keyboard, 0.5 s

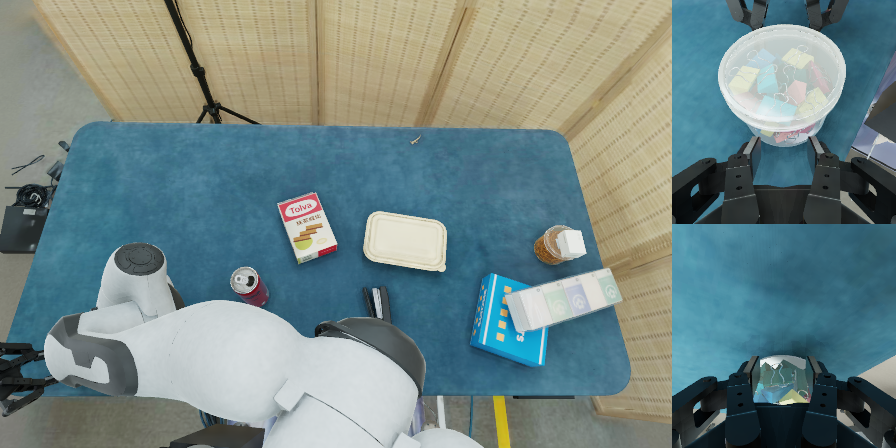R -456 807 87, -50 82 -27, 48 1 -87, 41. L -561 795 26, 46 84 29, 52 1 -85, 41. Camera 840, 2 92 40, 100 -2 0

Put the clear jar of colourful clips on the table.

R> a3 f10 s1 L> a3 f11 s2
